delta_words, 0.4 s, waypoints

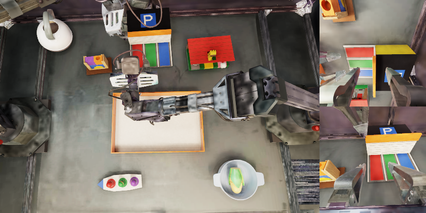R -95 654 317, -5 34 94, 100 -1 6, 49. L -126 606 405, 24 97 0, -5 1 100, 49. Camera 725, -2 98 22, 100 2 0

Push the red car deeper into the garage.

R up 4 near 5 tipleft 1 open 1 L left 1 up 18 away 3 tipaway 1 ccw 1 tipright 1 open 1
